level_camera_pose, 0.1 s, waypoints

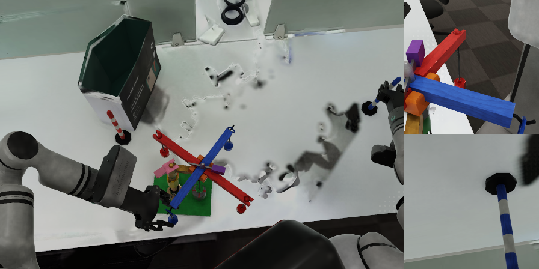R 499 868 464, 24 51 83, -96 0 28, 30. L -70 775 121, 70 69 -18, -25 0 -97, 34. Camera 1017, 0 93 36, 100 0 0
R625717366524551583404500528030 L483694280570569482475500403034

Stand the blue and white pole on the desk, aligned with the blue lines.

R625717367524551583404500528000 L482694280571568482476499403035
